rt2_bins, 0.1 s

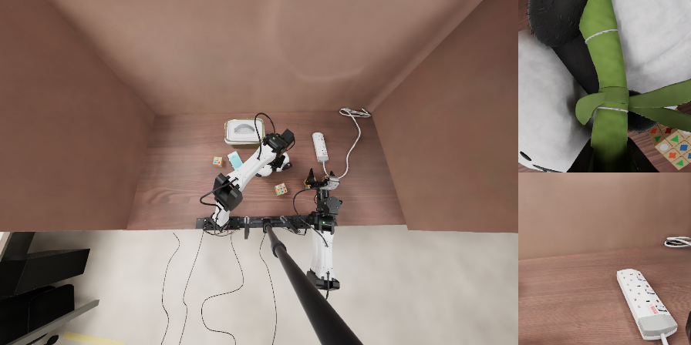R 246 -276 189, 99 -11 -4, -11 -99 -9, 96. L 305 -32 170, 10 -3 -99, -43 -90 -1, 17. Camera 26 45 891, 30 -1 -95, -1 -100 0

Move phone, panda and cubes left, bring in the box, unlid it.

0 128 128 128 128 128 128 1 127 144 140 128 129 143 255
